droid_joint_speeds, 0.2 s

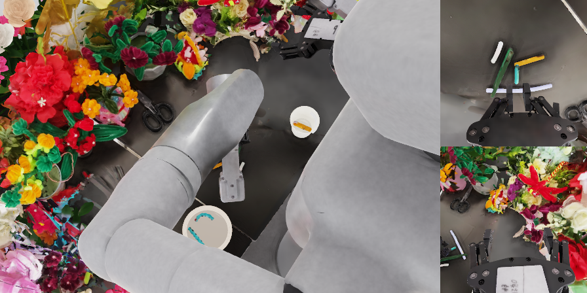R joints -57 13 1 -129 7 15 0, 268 -226 229, 82 11 -56, 15 -99 3, 70. L joints -50 3 109 -70 72 -47 -45, 264 -32 45, 0 0 -100, 74 67 0, 14. Camera 63 261 1249, 17 -23 -96, -81 -59 0

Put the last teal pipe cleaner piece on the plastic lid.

[0.00, 0.00, 0.00, 0.00, 0.00, 0.00, 0.00, 0.00, 0.12, -0.19, 0.12, 0.50, 0.33, 0.02, 0.49, 0.79]
